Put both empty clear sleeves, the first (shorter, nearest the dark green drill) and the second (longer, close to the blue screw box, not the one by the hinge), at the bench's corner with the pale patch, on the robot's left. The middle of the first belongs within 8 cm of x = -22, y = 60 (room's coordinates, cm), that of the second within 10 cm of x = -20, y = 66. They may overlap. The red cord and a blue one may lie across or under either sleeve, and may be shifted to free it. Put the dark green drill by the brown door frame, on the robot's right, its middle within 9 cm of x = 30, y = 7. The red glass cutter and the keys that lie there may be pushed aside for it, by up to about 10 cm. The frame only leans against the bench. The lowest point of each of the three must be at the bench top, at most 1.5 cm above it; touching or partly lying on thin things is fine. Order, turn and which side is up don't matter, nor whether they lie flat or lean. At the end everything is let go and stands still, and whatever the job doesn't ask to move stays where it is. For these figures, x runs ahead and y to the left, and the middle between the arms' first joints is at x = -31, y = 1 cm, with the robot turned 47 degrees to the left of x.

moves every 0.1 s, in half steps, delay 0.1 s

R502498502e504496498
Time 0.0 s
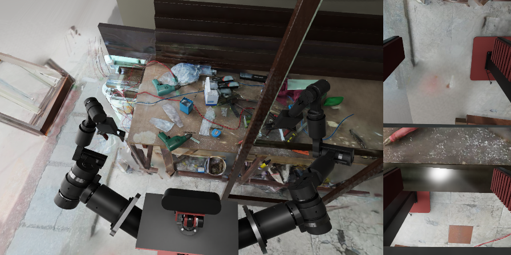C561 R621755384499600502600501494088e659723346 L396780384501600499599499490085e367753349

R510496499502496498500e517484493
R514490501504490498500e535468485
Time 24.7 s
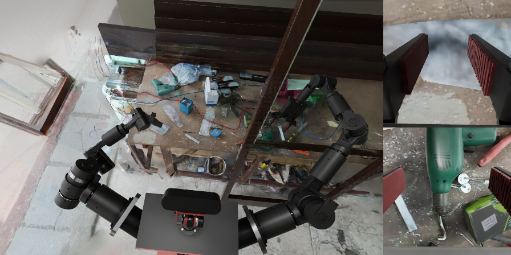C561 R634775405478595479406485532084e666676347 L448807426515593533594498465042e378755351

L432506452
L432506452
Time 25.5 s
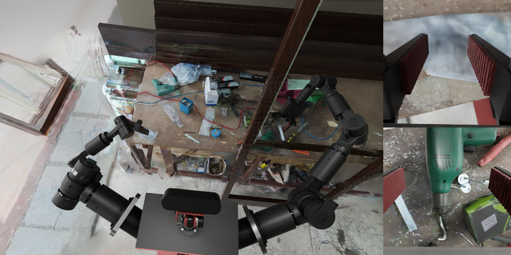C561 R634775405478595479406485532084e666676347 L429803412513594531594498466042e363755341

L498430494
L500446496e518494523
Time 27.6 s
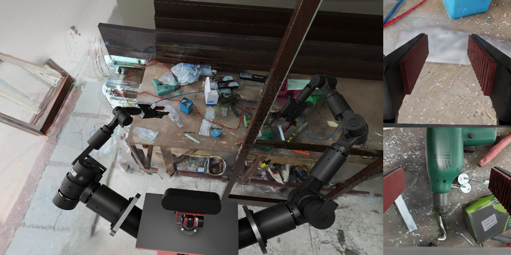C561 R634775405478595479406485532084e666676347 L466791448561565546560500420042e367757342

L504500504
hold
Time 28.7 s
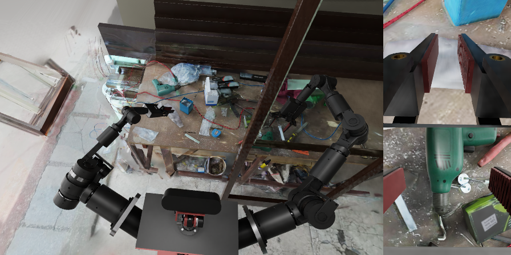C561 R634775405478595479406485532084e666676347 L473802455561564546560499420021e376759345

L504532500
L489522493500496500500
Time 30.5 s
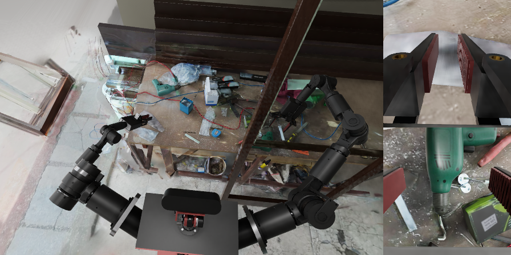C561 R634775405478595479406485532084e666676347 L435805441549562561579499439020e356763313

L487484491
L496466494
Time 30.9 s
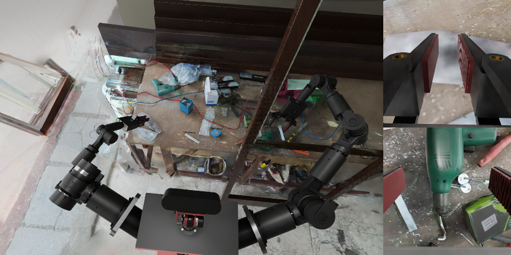C561 R634775405478595479406485532084e666676347 L431803439547565560579499439020e353761313

L500460502
L500480500
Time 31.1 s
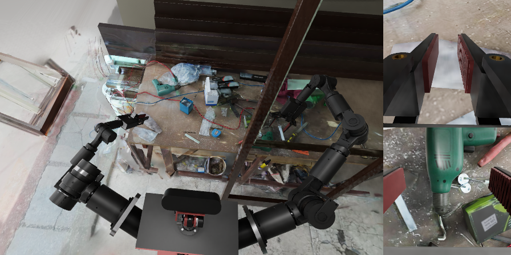C561 R634775405478595479406485532084e666676347 L431798439547565560579499439020e352760314

L500492500
hold
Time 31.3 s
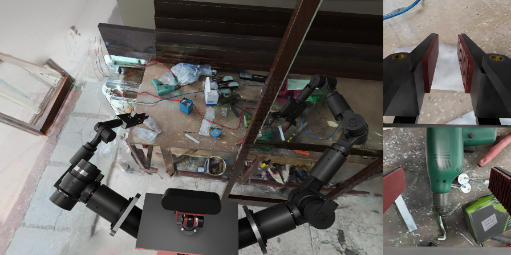C561 R634775405478595479406485532084e666676347 L431796439547565560579499438020e352760315

hold
L494490499498504502509
L488478495495508506509
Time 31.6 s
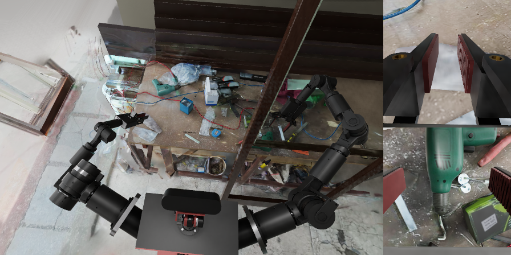C561 R634775405478595479406485532084e666676347 L431796439547565559579499438020e351759315

L475456494489514513531
L467440491485520515528
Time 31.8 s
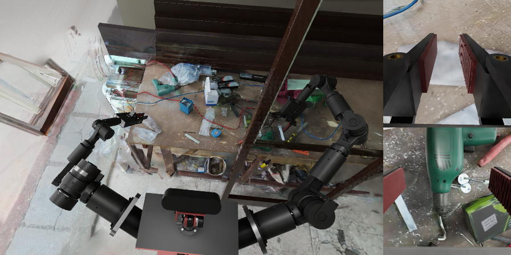C561 R634775405478595479406485532084e666676347 L429794437548568555576499435027e348756319

L461430493483524517540
L461430493483522517530
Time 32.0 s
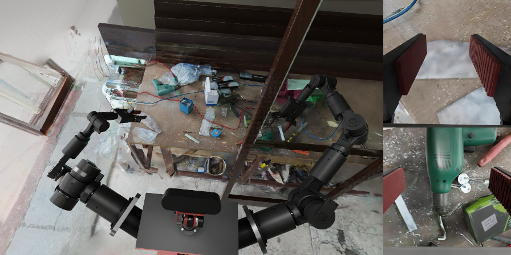C561 R634775405478595479406485532084e666676347 L427788436548574547570499429049e344749328

L470442499489516513532
L480458502493512509520
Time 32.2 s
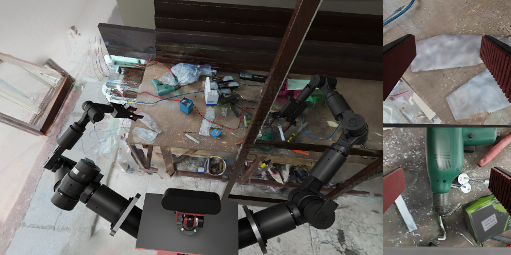C561 R634775405478595479406485532084e666676347 L423782435547579539565499424070e342742335

L490480501494506504512
L496492502498500502506
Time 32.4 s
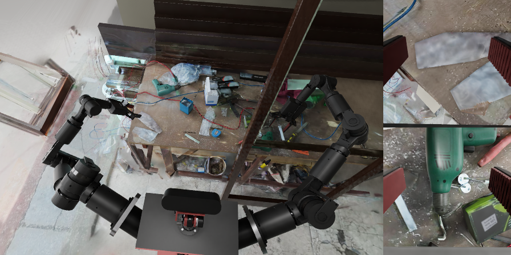C561 R634775405478595479406485532084e666676347 L421778435546581536562499422081e342738339

hold
hold
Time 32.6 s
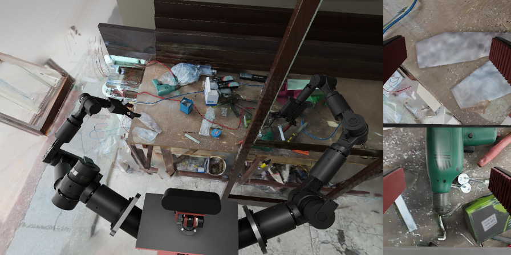C561 R634775405478595479406485532084e666676347 L421778435546582535562499422082e342737340

hold
hold
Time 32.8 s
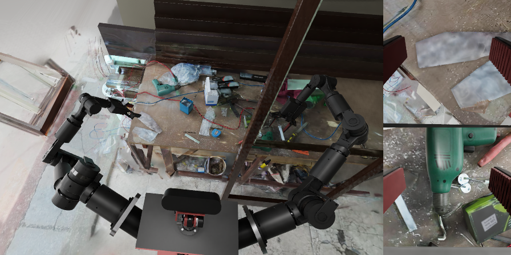C561 R634775405478595479406485532084e666676347 L421778435546582535562499422082e342737340

hold
hold
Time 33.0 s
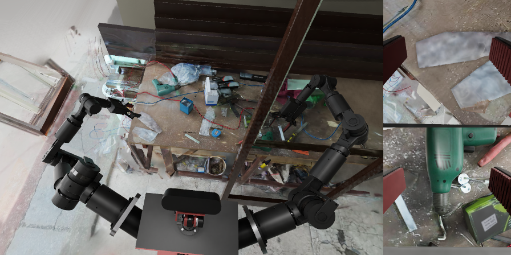C561 R634775405478595479406485532084e666676347 L421778435546582535562499422082e342737340

hold
hold
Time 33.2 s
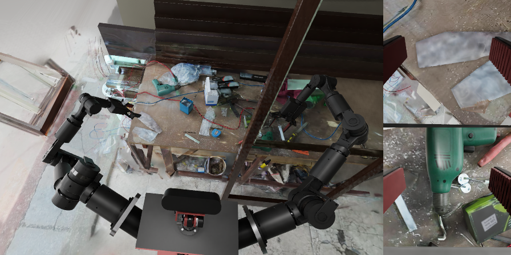C561 R634775405478595479406485532084e666676347 L421778435546582535562499422082e342737340

hold
hold
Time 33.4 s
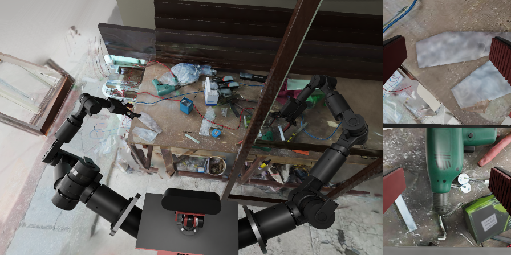C561 R634775405478595479406485532084e666676347 L421778435546582535562499422082e342737340

hold
hold
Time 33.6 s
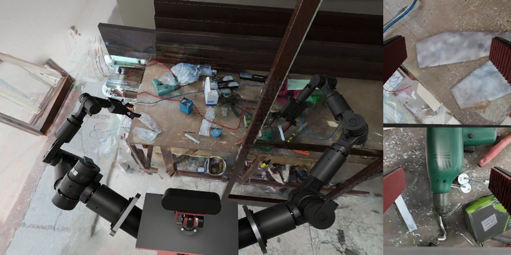C561 R634775405478595479406485532084e666676347 L421778435546582535562499422082e342737340

hold
hold
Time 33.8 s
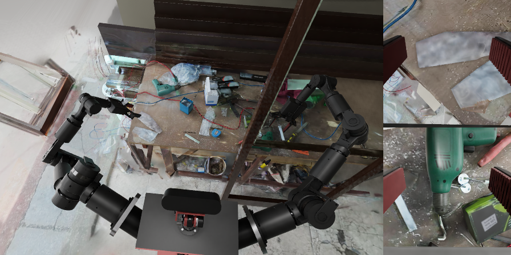C561 R634775405478595479406485532084e666676347 L421778435546582535562499422082e342737340

done
